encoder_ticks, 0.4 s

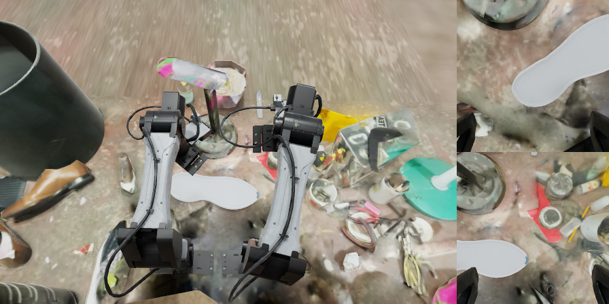R joints -13 76 95 -82 -6 -12, 275 -158 301, 46 1 -89, 1 -100 0, 98. L joints 0 80 86 -84 4 39, 265 101 224, 22 -6 -97, -62 -78 -9, 98. Camera -109 -18 916, 49 -1 -87, 1 -100 2
1899,2913,3128,1114,1977,1907,98,2048,2963,3031,1096,2089,2487,98

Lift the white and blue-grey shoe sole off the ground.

1899,2913,3128,1114,1977,1907,98,1910,3019,2856,1205,2048,2886,98
